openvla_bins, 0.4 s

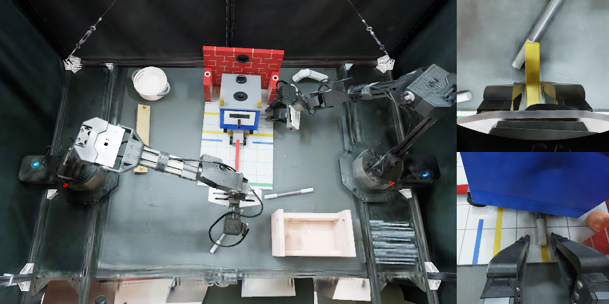R 138 -130 1027, -80 15 57, 6 -94 33, 25. L 22 156 940, 0 39 92, -100 -6 3, 16. Camera 965, 1 -33 -95

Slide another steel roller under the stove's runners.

139 156 94 131 156 108 105 128 128 128 128 128 128 0
